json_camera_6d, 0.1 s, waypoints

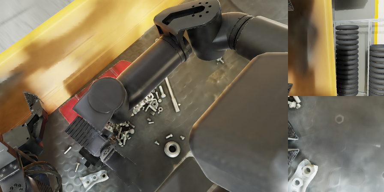R -119 191 759, -2 41 91, -63 71 -33, 15. L -318 15 558, -52 -63 57, 84 -51 20, 103. Camera 789, 0 -40 -92
{"right": {"position": [-0.119, 0.191, 0.759], "rotation": [0.777, 0.581, -0.245, -0.630, 0.705, -0.326], "gripper": 0.015}, "left": {"position": [-0.318, 0.015, 0.558], "rotation": [-0.165, -0.583, -0.795, 0.837, -0.509, 0.200], "gripper": 0.103}}

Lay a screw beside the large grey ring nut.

{"right": {"position": [-0.118, 0.192, 0.763], "rotation": [0.776, 0.582, -0.242, -0.630, 0.704, -0.327], "gripper": 0.016}, "left": {"position": [-0.318, 0.015, 0.558], "rotation": [-0.165, -0.583, -0.795, 0.837, -0.509, 0.200], "gripper": 0.103}}
